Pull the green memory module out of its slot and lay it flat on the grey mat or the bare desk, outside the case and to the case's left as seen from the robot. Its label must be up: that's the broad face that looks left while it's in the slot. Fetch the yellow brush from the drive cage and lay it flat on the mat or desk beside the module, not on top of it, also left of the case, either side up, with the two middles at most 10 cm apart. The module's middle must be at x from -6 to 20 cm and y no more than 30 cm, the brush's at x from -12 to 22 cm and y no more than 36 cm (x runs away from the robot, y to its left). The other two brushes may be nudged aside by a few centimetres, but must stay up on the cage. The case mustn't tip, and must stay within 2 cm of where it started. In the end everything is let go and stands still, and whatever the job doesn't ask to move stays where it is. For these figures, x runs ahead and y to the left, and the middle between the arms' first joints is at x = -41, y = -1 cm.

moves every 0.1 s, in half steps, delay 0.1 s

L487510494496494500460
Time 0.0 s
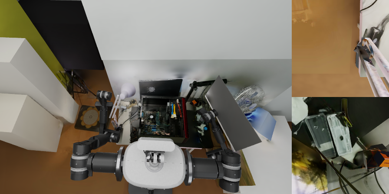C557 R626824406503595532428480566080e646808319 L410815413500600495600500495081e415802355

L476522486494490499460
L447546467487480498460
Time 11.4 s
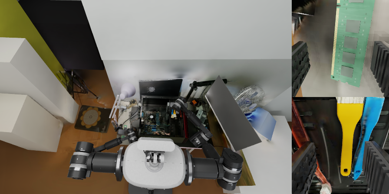C557 R566817421502598521400501506036e614793353 L441864378467592519594534496049e393820321

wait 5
R496508507499500502464 L502488501
R493516514499500502464 L504474502
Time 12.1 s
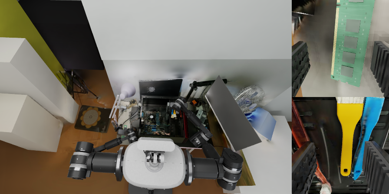C557 R566817421502598521400500506028e614793353 L441864377467592519594535496049e394820322

R495520515500502500481 L508456502492498503500e555508493
R493524514 L512440504487496505500e580508500
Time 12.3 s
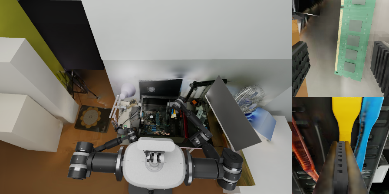C557 R565819423501598521400500507000e613793353 L441861378466592518593536495049e396820322

R496522507 L534410517487492498490
R500518500 L544384533491496496490
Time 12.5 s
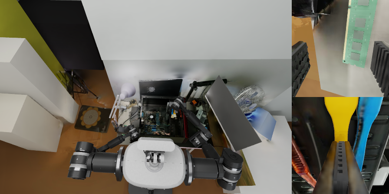C557 R564822424501598521400500507000e613793353 L442853378464592512593537495046e405820323

R500510500 L558376549499498493500
L567376555504496493500e609458574
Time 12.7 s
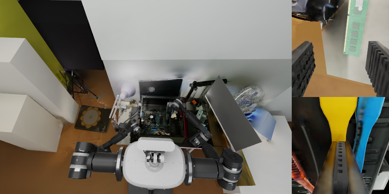C557 R564823424501598521400500507000e613794352 L447841381465593508593536495041e414818331

L585390553504490488500e618450565
L605404549504484482500
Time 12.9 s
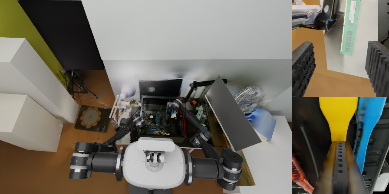C557 R564824424501598521400500507000e613794352 L454829386467594508594533498041e425813338

L619424548505478480500
L631440542506472478500
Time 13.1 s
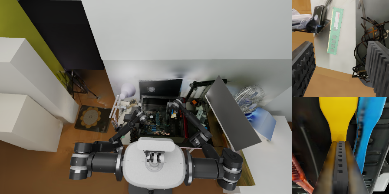C557 R564824424501598521400500507000e613794352 L465820391472596508596527505041e437807343

Re509494504 L633452534501458476500
Re509494504 L629458532498448472500e513424591
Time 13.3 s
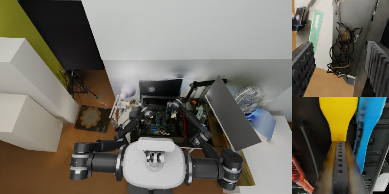C557 R564824424501598521400500507000e613794352 L479815395480598505596519519041e446801348

R504500502 L600466532496446476500
L581478526490444479500
